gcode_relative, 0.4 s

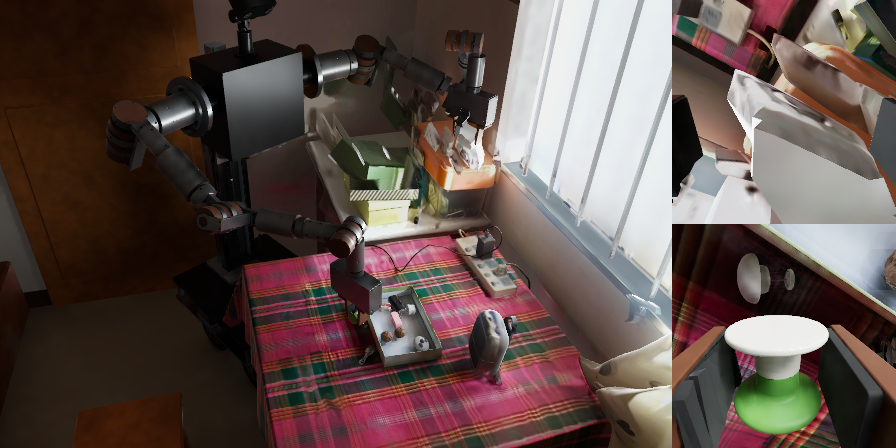R 607 -158 62, 2 4 -100, 100 0 2, 35. L 478 427 344, 0 2 -100, -100 -3 0, 72. Camera 1400 -949 1117, -61 55 -56, 67 74 0

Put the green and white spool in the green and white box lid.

T1 G91 G1 X4.6 Y5.0 Z16.1 A0.1 B0.3 C-7.7 S30.8
